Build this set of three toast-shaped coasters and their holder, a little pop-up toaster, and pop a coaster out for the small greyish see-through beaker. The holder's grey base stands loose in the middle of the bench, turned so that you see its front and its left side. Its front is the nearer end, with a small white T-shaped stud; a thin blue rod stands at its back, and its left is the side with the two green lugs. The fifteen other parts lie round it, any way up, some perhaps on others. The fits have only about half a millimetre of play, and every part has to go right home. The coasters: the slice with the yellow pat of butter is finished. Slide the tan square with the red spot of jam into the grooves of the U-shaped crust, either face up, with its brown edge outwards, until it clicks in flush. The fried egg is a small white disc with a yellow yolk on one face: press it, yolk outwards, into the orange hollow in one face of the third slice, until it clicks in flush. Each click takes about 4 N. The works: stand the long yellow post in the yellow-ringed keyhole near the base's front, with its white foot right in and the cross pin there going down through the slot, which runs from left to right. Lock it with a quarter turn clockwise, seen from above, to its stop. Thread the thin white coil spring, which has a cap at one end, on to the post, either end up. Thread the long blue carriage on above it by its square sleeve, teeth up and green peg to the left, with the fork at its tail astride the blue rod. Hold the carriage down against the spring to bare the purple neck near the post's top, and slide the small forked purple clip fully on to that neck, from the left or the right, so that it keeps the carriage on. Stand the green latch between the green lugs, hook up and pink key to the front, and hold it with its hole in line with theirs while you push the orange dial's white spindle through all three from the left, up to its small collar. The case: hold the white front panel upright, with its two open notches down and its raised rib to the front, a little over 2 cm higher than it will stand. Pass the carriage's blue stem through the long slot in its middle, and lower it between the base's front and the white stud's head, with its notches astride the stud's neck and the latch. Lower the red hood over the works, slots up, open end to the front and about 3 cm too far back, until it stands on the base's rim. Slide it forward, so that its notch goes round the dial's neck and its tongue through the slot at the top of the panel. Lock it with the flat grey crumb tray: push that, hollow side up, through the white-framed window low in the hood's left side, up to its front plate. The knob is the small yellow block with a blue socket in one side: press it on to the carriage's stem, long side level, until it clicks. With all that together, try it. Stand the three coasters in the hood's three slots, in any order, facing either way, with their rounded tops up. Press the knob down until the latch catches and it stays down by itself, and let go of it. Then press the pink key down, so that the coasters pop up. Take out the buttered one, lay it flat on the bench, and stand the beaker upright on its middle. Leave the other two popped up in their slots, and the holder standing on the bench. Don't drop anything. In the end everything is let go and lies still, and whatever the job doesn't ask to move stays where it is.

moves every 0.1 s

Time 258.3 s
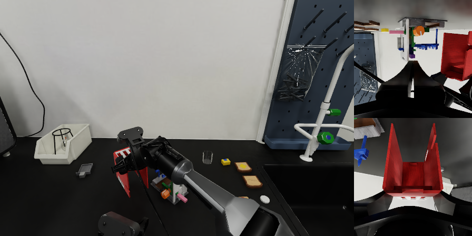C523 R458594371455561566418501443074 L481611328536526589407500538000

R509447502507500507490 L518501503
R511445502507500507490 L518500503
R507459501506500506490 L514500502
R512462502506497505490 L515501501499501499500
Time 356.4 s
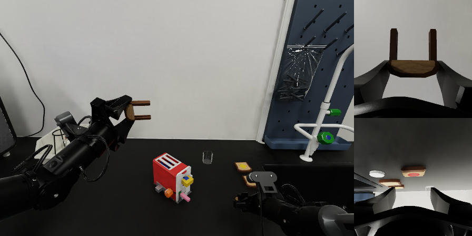C523 R561621357499559581400498501063 L472538352544464583494591542067

R498498506503496497500
R498498506503496496500
R498498506503496496500
R497497506503496496500
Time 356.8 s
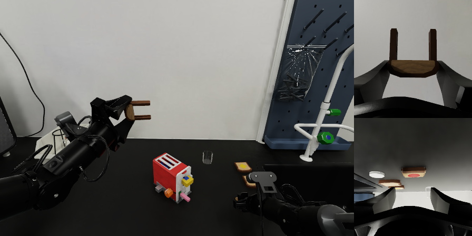C523 R561621357499559581400499500063 L472538352544464583494591542067

R498497505503497497500
R499497503502498498500
R499498502
hold
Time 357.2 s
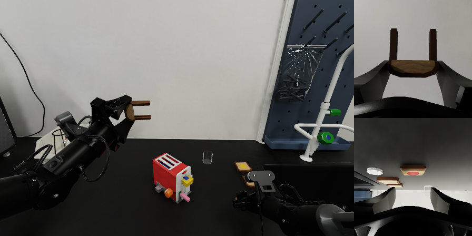C523 R561620358498558582400501498063 L472538352544464583494591542067

hold
hold
hold
R500508500
R500514500
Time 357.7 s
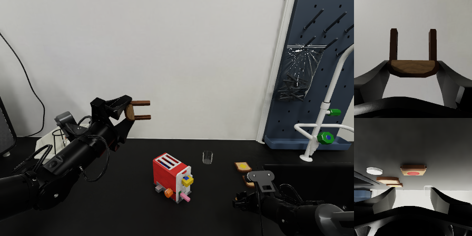C523 R561621359499557582400501497063 L472538352544464583494591542067

R500518500
R500518498
R500516496
R500514496
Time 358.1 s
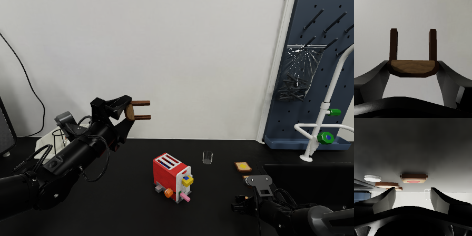C523 R561625359499557582400502497063 L472538352544464583494591542067

R500512496
R500512496
R500512496
R500511495
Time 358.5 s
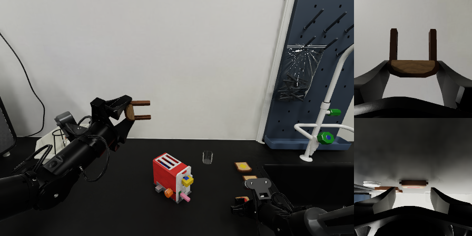C523 R561629360499557582400502497063 L472538352544464583494591542067

R500508495
R500505495
R500503496
R500503496
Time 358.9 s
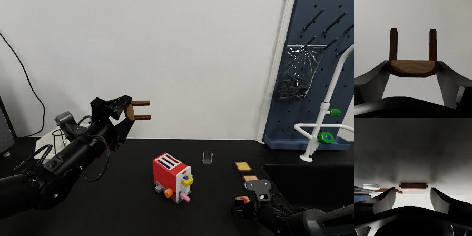C523 R561630359499557582400502497063 L472538352544464583494591542067

R500503496
R500502498
hold
hold
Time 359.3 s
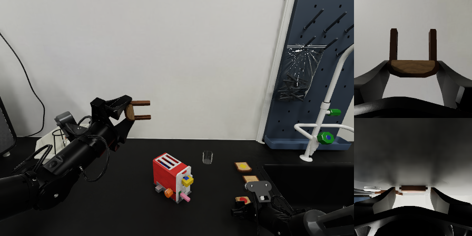C523 R561630358499558582400501498063 L472538352544464583494591542067

hold
R500499500501500500460
R500499500501500500460
R500500500500500500460
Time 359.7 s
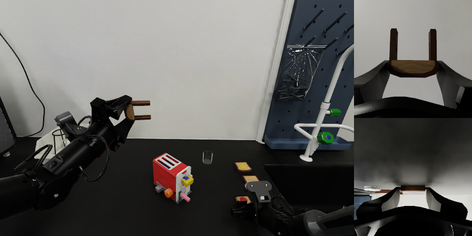C523 R561630358499557582400501498048 L472538352544464583494591542067

R500500500500500500460
R500500500500500500460
R500500500500500500460
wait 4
R500488500
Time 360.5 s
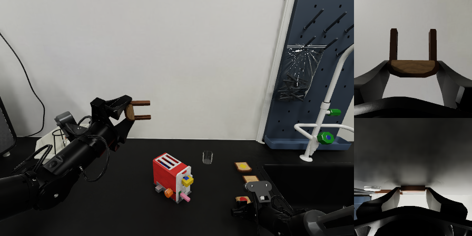C523 R561630358499557582400501498048 L472538352544464583494591542067

R500476499
R489457498505497501490
R478441499511495502490
R474441500514491498490
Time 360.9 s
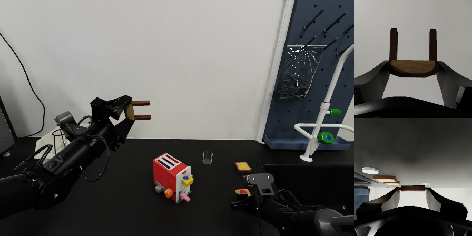C523 R559620357496554584400500496048 L472538352544464583494591542067

R473449499515488494490
R477459499514486489490
R478463499515485486490
R478463499516484485490
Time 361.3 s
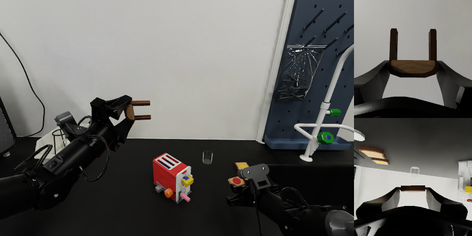C523 R550606357487541590403512481048 L472538352544464583494591542067

R477463498517484485490
R477463497517485485490
R476462497518485485490
R476461497519486486490
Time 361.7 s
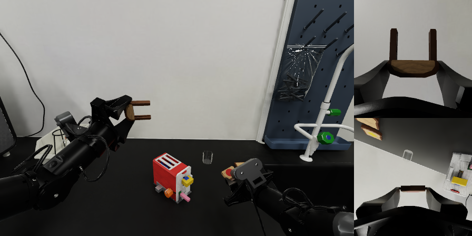C523 R544598356478530593410530469048 L472538352544464583494591542067

R475459498520486486490
R475457498520487487490
R474455499521487487490
R474454499521488488490
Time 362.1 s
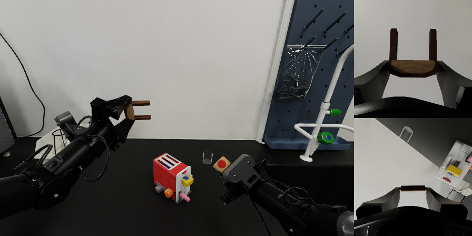C523 R536588354465517592424552462048 L472538352544464583494591542067

R474453498522488488490
R474454498522488489490
R475454498522488489490
R475454497522489490490
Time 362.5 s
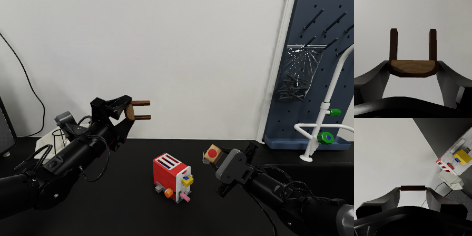C523 R529579353455506589437569464048 L472538352544464583494591542067

R475455497522490490490
R475456496523490490490
R476456497523490490490
R476459497522491490490
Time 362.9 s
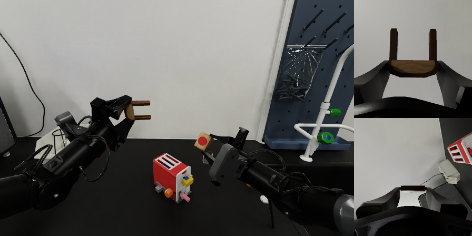C523 R520566352442491581454586476048 L472538352544464583494591542067

R477463498521491491490
R477466499521492491490
R478468499521492491490
R479469500521493491490
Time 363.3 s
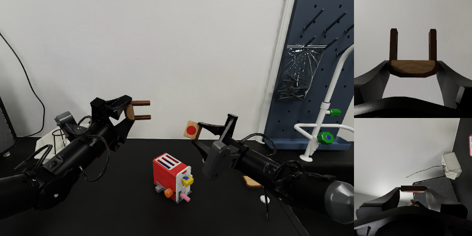C523 R512557350430482570469595493048 L472538352544464583494591542067

R480470500520494492490
R482471500520495492490
R483472501520495492490
R485474502520495493490
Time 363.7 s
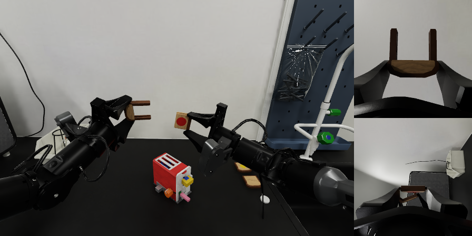C523 R505550349421477557482597514048 L472538352544464583494591542067

R486475502520496493490
R489478503519497494490
R491480504517498495490
R492481505514499497490
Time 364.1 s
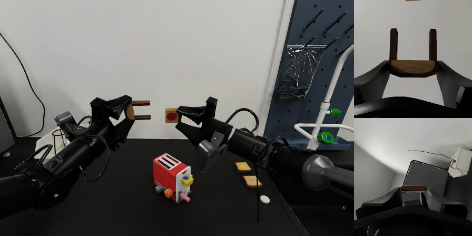C523 R500546348413476544491594534048 L472538352544464583494591542067

R493482506512500498490
R494485507507501501490
R495489507503501503490
R496491507499502505490
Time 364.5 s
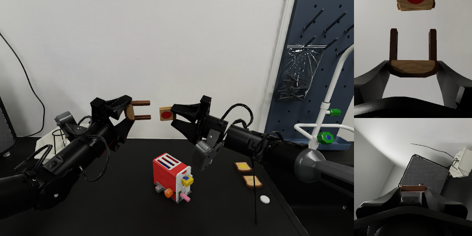C523 R496545347410476537493590542048 L472538352544464583494591542067

R496492508498502505490
R499490509498503505490
R502489509498504505490
R504489510498505506490
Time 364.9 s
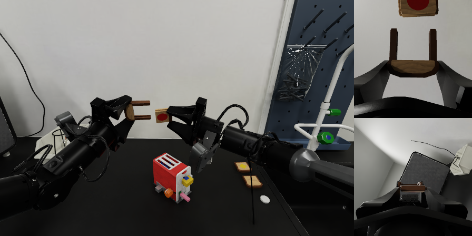C523 R494546347409477535493590542048 L472538352544464583494591542067

R505488510498505506490
R505488510498505506490
R506488511498505506490
R505490510498505506490
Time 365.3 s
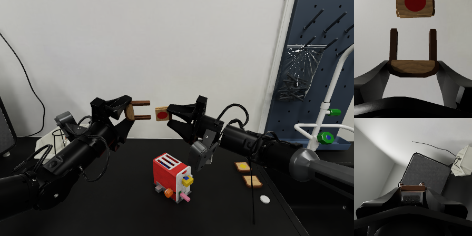C523 R494544347410475536492590542048 L472538352544464583494591542067

R504492509498504504490
R503496506498503502490
R502499503
hold
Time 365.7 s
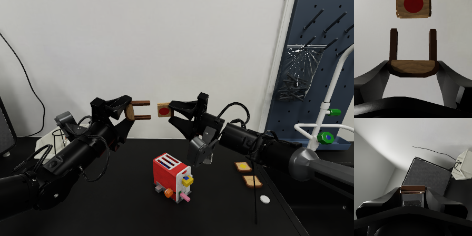C523 R495543349412473540491591541048 L472538352544464583494591542067

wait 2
R497500499500499501490
R495500498
R493500498501498501490
R492500499502498501490
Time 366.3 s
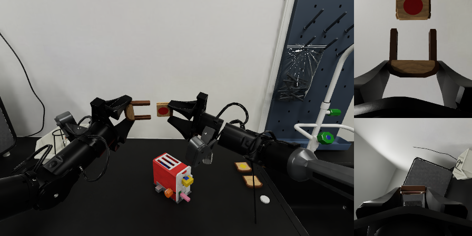C523 R494543349412472540490591540048 L472538352544464583494591542067

R493500499503498500490
R496499498
R499498498
R499497497
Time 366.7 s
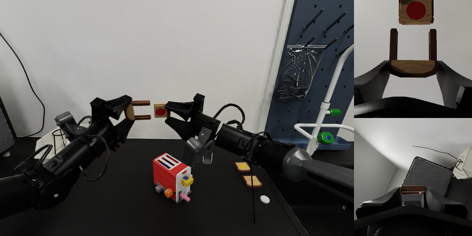C523 R493543350412472539489591540048 L472538352544464583494591542067

R499497497
R499498497
R499498497
R500499498
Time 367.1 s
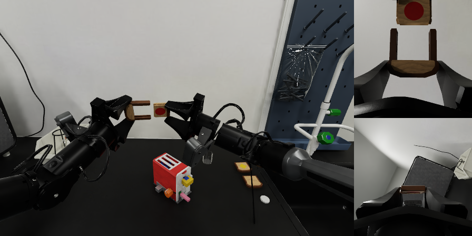C523 R493543349412472538489590542048 L472538352544464583494591542067

hold
hold
hold
R498500500
R495500500
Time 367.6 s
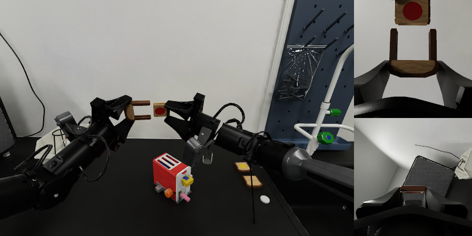C523 R492542349412471537488590543048 L472538352544464583494591542067

R495500500
R496501501
R498502501
R499502502
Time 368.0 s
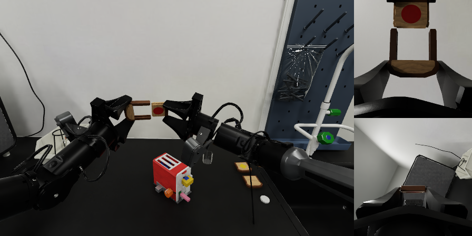C523 R491542349411471536488589543048 L472538352544464583494591542067

R499502502
R500502502
R499502501
R500501501
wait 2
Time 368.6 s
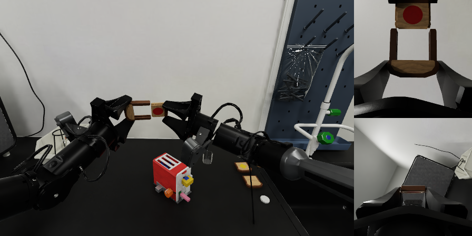C523 R491543349412472537489590543048 L472538352544464583494591542067

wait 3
R499500500
R498501500
R497500500
R496500500
R496500500
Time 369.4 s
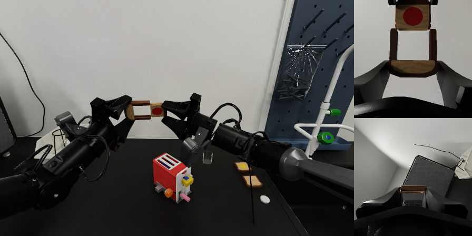C523 R490543349412472537489590542048 L472538352544464583494591542067

R496500500
R496500500
R496499500
R495499499
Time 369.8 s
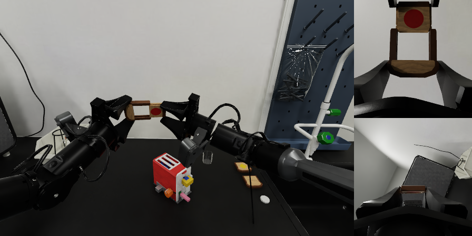C523 R490543349412472538489590542048 L472538352543464583494591542067

R495499499
R495499500
R495499499
R495499499
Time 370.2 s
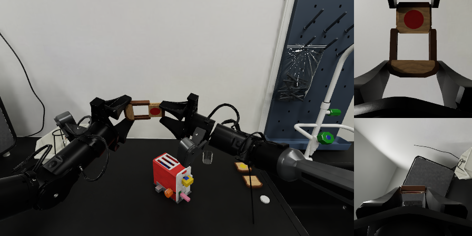C523 R489543349412472538489590542048 L471538353543464583494591542067

R496499499
R496499499
R497499499
R497499499
R497499499
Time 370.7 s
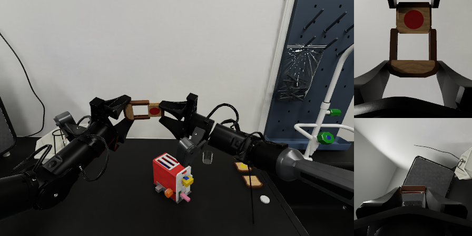C523 R489543349412471538489590542048 L471538353543464583495591542067

R497499499
R498500499
R499500498
hold
